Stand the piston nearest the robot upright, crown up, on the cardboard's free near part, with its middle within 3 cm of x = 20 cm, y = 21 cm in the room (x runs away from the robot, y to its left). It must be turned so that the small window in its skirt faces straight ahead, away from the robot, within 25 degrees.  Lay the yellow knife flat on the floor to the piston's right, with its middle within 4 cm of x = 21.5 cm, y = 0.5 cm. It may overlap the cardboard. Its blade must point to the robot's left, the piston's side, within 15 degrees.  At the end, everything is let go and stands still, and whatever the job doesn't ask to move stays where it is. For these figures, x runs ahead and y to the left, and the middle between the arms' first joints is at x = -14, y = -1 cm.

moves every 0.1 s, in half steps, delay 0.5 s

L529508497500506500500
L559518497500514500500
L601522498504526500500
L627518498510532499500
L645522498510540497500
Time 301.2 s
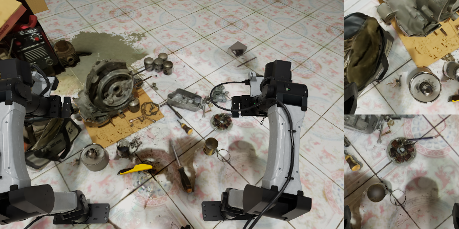C556 R568644355500590544600500501098 L404645351498590543600500504098

L653526499510546497500
L655536501506554497500
L657544503504560497500
L659544504502566496500
L663546500502572496500
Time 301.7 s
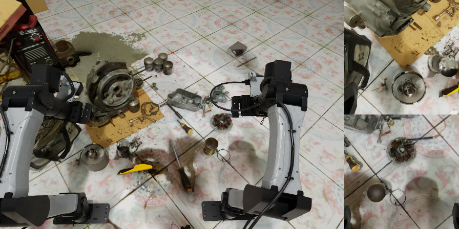C556 R568644355500590544600500501098 L427652352509590542598500479098

L669532499507578493500
L673520499509582489500
L672526497507586489500
L676526498508588487500
L678526496506588485500
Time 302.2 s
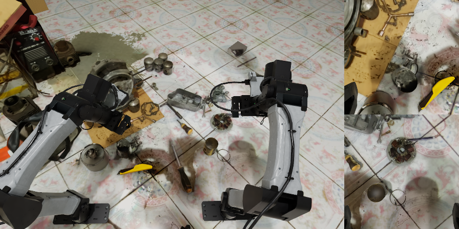C556 R568644355500590544600500501098 L458660353526588539582501443098

L678528494506586483500
L678534494506582483500
L678538492504580482500
L670536493504570482500
L658536491502562482500
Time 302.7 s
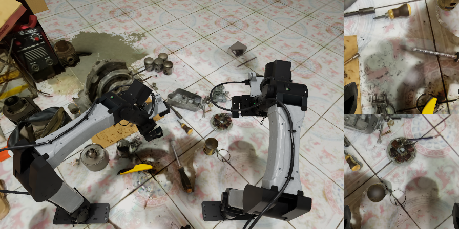C556 R568644355500590544600500501098 L495673354546587518537499407098

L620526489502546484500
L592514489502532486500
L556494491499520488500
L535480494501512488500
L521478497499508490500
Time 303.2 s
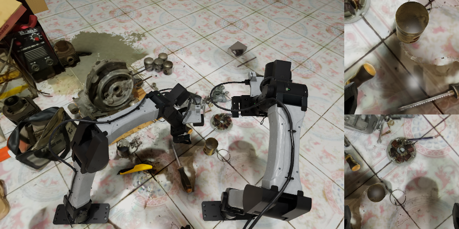C556 R568644355500590544600500501098 L528687354553585493491497400098

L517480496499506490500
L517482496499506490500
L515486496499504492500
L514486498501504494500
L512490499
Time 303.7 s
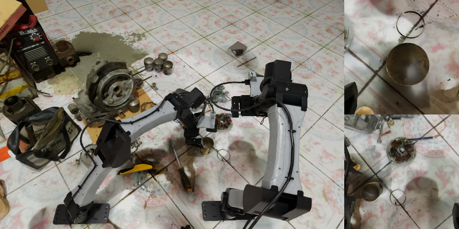C556 R568644355500590544600500501098 L538692353554583487479498402098

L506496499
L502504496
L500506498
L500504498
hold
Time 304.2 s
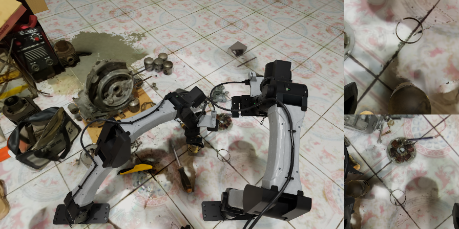C556 R568644355500590544600500501098 L539689353556581486477499403098

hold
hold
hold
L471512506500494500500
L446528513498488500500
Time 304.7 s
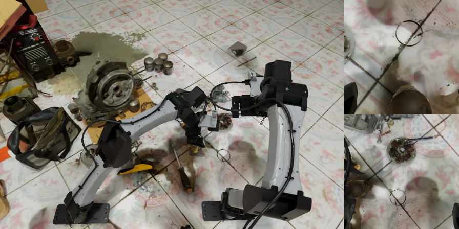C556 R568644355500590544600500501098 L540689352556581485476498403098

L433554504498486504500
L436550510500482500500
L457546509500486498500
L469550502498488502500
L488530502500492500500
L500516504504494499500
L498508504504496499478
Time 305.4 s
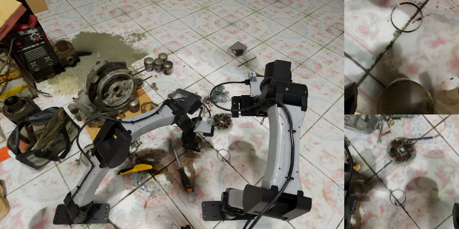C556 R568644355500590544600500501098 L534702352556582486479497402098

L490512501500496502478
L486514498497496506490
L486512498498496504500
L486512498500496504500
L486512498500496504500
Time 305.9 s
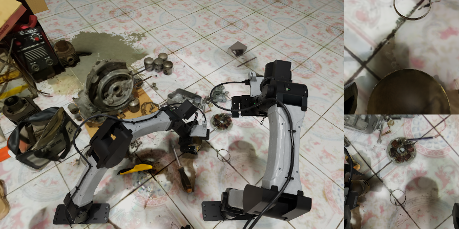C556 R568644355500590544600500501098 L534707353559580489481500402087

L488506501500496504460
L494498503500496502460
L496494501500498500460
L498494500500498500460
L498496500500498500460
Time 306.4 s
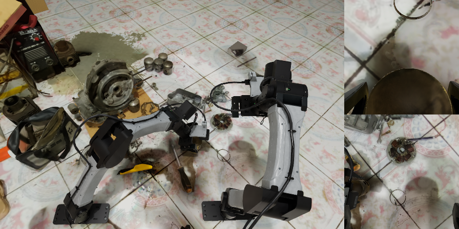C556 R568644355500590544600500501098 L533709352558581488482498402077

L498496500
L498496500
L504450502504500497490
L509404505507500493490
L507398505505500495490
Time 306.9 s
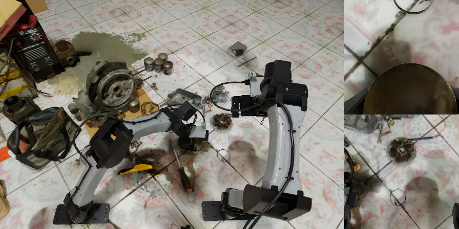C556 R568644355500590544600500501098 L533709352557581488483498402058

L514396514507500491490
L520410517510502487490
L522428515510502485490
L523440513510502485490
L521442513508502487490
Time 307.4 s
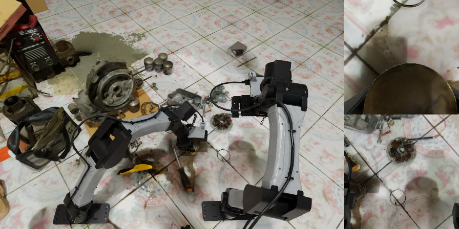C556 R568644355500590544600500501098 L530707350553584486484494401058

L521442511508502487490
L521442511508504487490
L519450510508504487490
L512464503505502491490
L506482499501502494490
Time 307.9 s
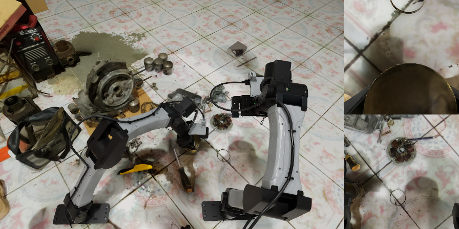C556 R568644355500590544600500501098 L530703351552584487485494401058

L504494499
hold
L502502498
L502506498
L500506500
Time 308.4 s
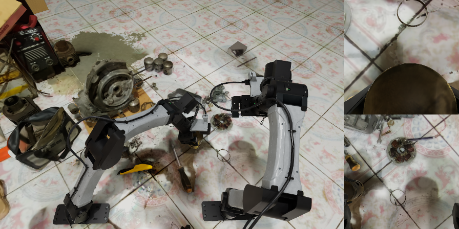C556 R568644355500590544600500501098 L532696353557582490484499401058

L500506500
L500506500
L500506500
L500506500
L498506500
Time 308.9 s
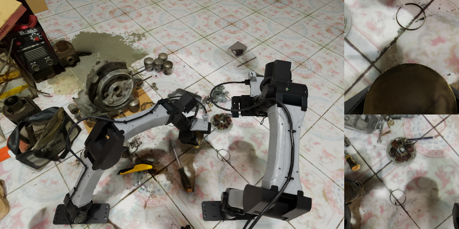C556 R568644355500590544600500501098 L533695352557581489484498401058

L498506500
L498506500
L500506500
L498506500
L498506500
L500506500
L469506510498488504490
L439506523495474505490
L403488534495448507490
L385458550500424504490
L380436554502404502490
L379436550502390502490
L380456538497382506490
L379476533495378507490
L375488533497372506490
L373488533500370504490
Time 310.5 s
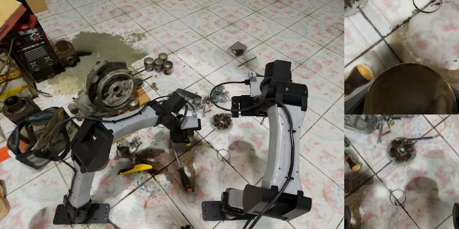C556 R568644355500590544600500501098 L519692357558581506512499401058

R475512491500492500493 L369482530504368502490
R450524482500484500493 L368476528506366501490
R415538473506466501489 L358484525508364503490
R395540469512454501492 L352486526510362503490
R378546461512438503489 L352480524516362502490
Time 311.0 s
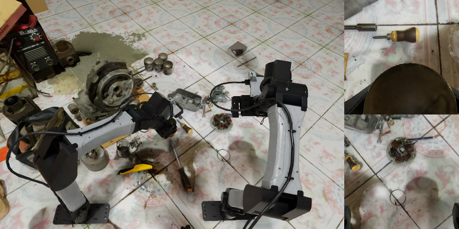C556 R568644355500590544600500501098 L501683362543582537567499426058

R368552459512428503492 L356474526522364503490
R362554461511416507489 L342482525524368505490
R360556458509408509492 L334490520523374507490
R362562459507402511489 L332502509521402507490
R360570457505398511492 L334512504521430509490
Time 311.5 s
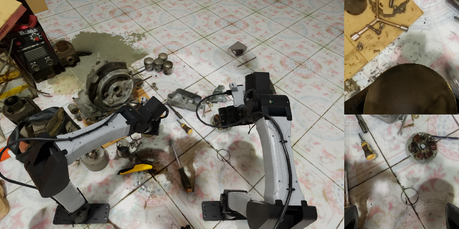C556 R554653351491590543598500522082 L477683362501586550600503493058

R361574455502396512489 L367560500512460514490
R363576451502396514492 L401594502506480517490
R365578449502400516494 L435610506500492518490
R366578445502402516500 L443610501493496521490
R376580446500414516500 L454590498491496521490
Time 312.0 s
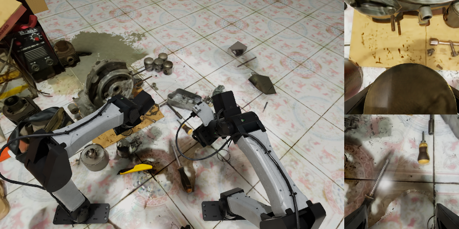C556 R524668344462586533565500576062 L446683364465584540576502564058

R386580448498424516500 L456574495491498521490
R413558457498444514500 L462552497496498518490
R434538466501460512500 L466542500498496516490
R460514479501476510500 L467532494496496518490
R478504485499486508500 L465526490494496517490
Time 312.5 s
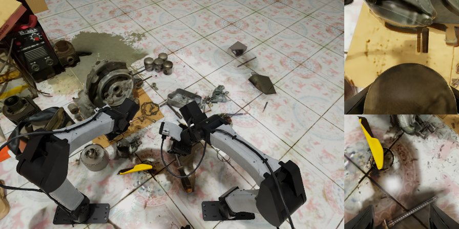C556 R497687337445583503507502600052 L437701367463583542571496570058

R487498490497492506500 L464522485494494517490
R489496493497494506500 L465520488494494517490
R489496493497494506500 L466520486494494517490
R489496493497494506500 L466518486494494517490
R491496495499496506500 L469512488496494516490
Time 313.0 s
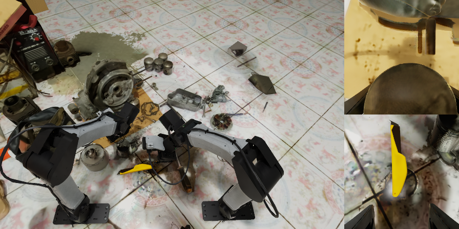C556 R485696332443581489483501599052 L436706369463582544572495569058

R492494499 L476504495499496512490
R496496500 L484500496499498508490
L490500497
L496500498
hold
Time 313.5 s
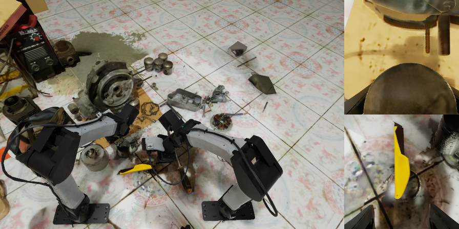C556 R484696331442580488481501598052 L434708368460582541571500570058

hold
hold
L502506500
L502512500
L502510498
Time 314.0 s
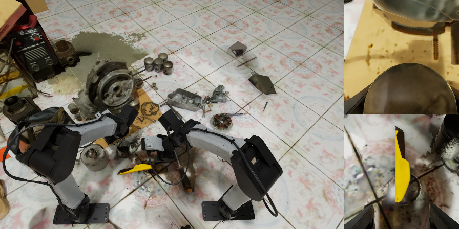C556 R484696331441580487480501598052 L432708368456580541570502571058

L500510498
L500510498500500500521
L500508498500500500521
L500508498498500500518
L504506499
L514482498509502495500
L523454495517504492500
R478514495 L527418495525504491500
R455526488 L530386502532502488500
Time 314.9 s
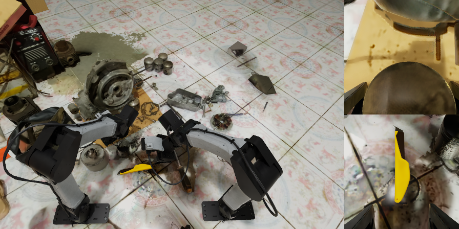C556 R484696331441579487480501598052 L431708367455580541570503571078

R426542483498500498500 L525368491515504492500
R411552485495504495500 L522358485499508494500
R409562489495508493500 L505358474494522487500
R412564495497510496500 L489372458490534481500
R436560500499512496500 L474406430484546480500
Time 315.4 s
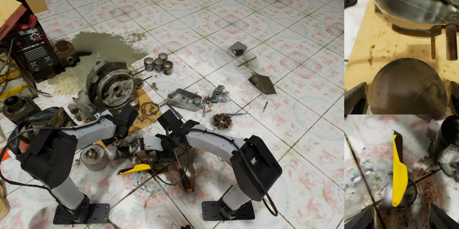C556 R479696331438578488478497597052 L433702366458577547572497570078

R459558503497510494500 L470432420480552481500
R479552503497510494500 L485452430484548486500
R488550502497508494500 L497468443485540490500
R494532503499508494484 L512484471491528491500
R502522502497506494484 L514490486495518491500
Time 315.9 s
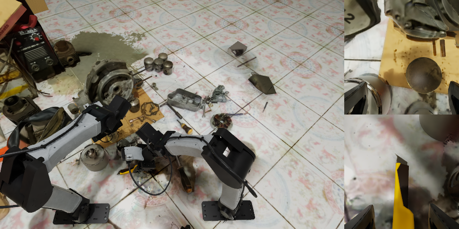C556 R461709325439578485475499597052 L428679356463582543578503562078

R503512504499506496492 L513490492499512492500
R501510504499506496500 L511490493501508492500
R503512504499504496500 L509488493501504492500
R503512504 L509488493503504492500
R503510504500504496464 L506488497503502494500
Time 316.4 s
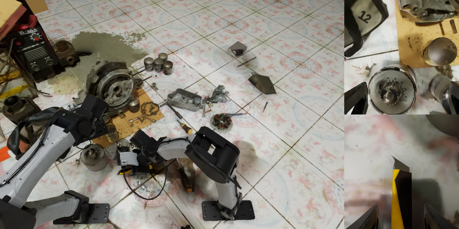C556 R458717324440579486477500597037 L424673347474587541589505545078

R501506504500502498464 L506490499
R502502502500502500477 L504494500
R502502502500502500477 L502494502
R502502502500502500477 L501494504
L501494504
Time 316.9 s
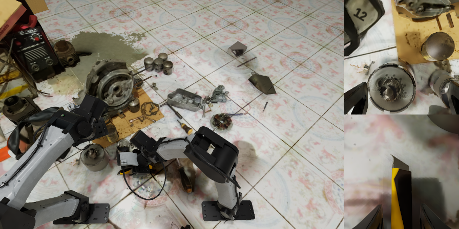C556 R458718325441580486479501598023 L425673346478588542590503543078

L501494504
R500464502503500504490 L500496502
R496426503507500511490
R498412502503498504490
R496404501500498502490
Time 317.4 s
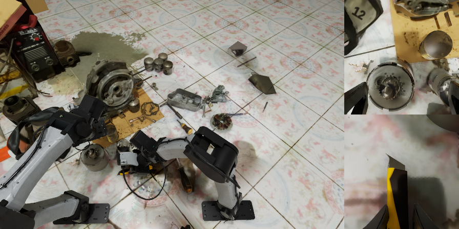C556 R458718325441580487480501598024 L425672346478588542591502542078

R483418508503498506490
R476432511506498513490
R481444508506498513490
R485448506507498511490
R485450506507498511490
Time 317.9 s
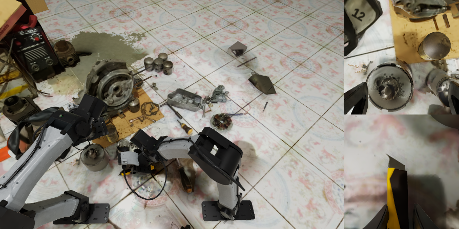C556 R461714324444582485480504598024 L425672346479588542591502542078

R485448508507498511490
R483454508505498511490
R489470505503498508490
R496490498
R500502496
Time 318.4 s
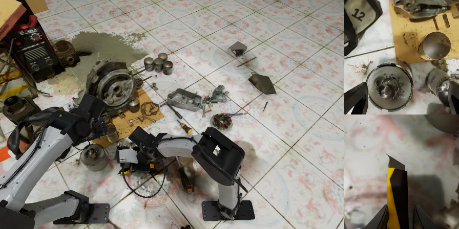C556 R460711324445582485480504598024 L425672346479588542591502542078

R500502496
R500502496
R500502496
R502504496
R502504498
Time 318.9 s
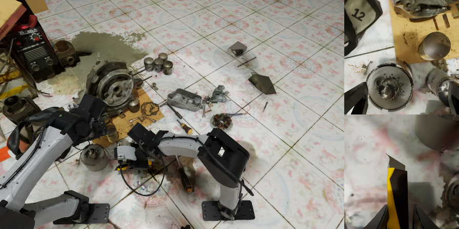C556 R458705325441580488480501598024 L425672346479588542591502542078

R502504498
R502504498
R502504498
R502504498
R502504498
R502504500
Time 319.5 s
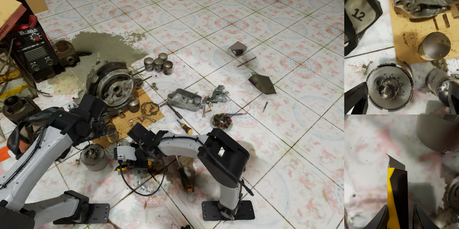C556 R458705325441579487479501598024 L425672346479588542591502542078

R502504500
R502504498
R502504498
R502504498
R536506504499504496490
R569508511497508494490
R602488525499510496490
R614464540500512500490
R595454580503512506490
R571458614505512509490
R539478644505512507490
R508486662507510507490
R493512656505508505490
R492530642502506502490
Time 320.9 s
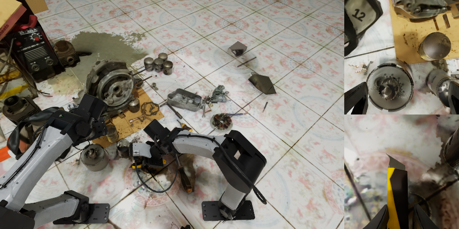C556 R477702331443581490488504599024 L425672346478588542591502542078

R485558603
R479578572
R477584525498496500490
R478580497494496499490
R482552500498498502490
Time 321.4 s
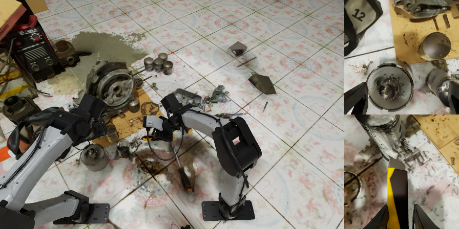C556 R482701362440580498499502600024 L425672346478588542591502542078

R485542504498500502490
R492536499
R497530496
R497526494494500497490
R497524494494500497490
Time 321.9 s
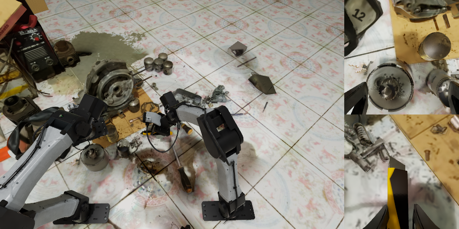C556 R479713370440580500499500600024 L425672346478588542591502542078

R497524494494500497490
R497524494494500497490
R497520494
R498510498
hold
hold
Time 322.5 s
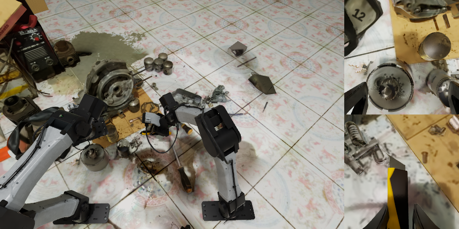C556 R479715371439579500499499600024 L425672346478588542591502542078

hold
R500502500500500502527
R500504500500500500527
R500476500503500504521
R500450502509500507500
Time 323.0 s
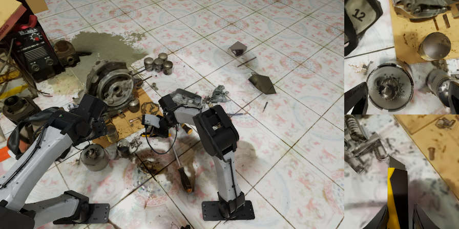C556 R478718370440580498499501600024 L425672346478588542591502542078

R500410504511500509500
R497370510513500510500
R524362489507502505500
R543368475504504500500
R560388455
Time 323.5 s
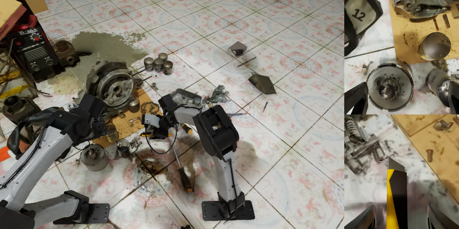C556 R478717370439579499499501600049 L425672346478588542591502542078

R568406452506502501500
R558436453
R540454457504496500500
R524472471
R516482484
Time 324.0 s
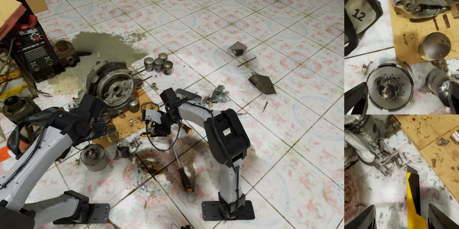C556 R482698364440580497499503600049 L425672346478588542591502542078

R513484494
R513484494
R513484494
R513484496
R510486497
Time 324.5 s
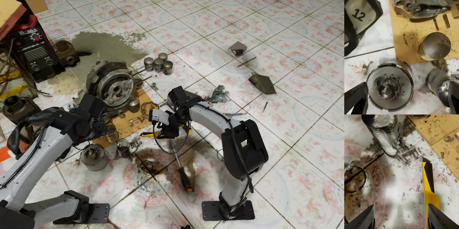C556 R489691357440580497499503600049 L425672346478588542591502542078

R506492499
R504498499
hold
hold
hold
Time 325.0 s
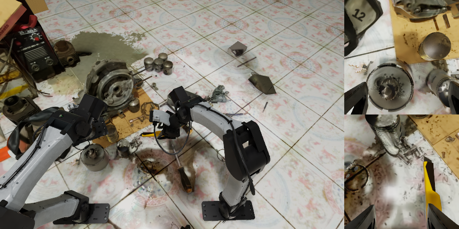C556 R490690357440580498499502600049 L425672346478588542591502542078

hold
hold
hold
hold
hold
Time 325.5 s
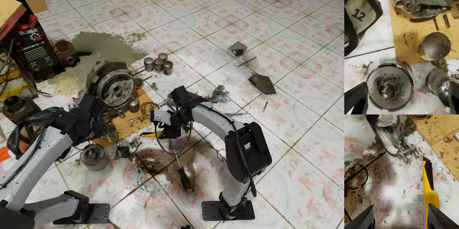C556 R490689357440580498498501600049 L425672346478588542591502542078

hold
hold
hold
hold
hold
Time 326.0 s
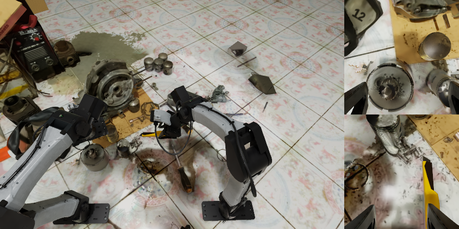C556 R490689357440580498498501600049 L425672346478588542591502542078

hold
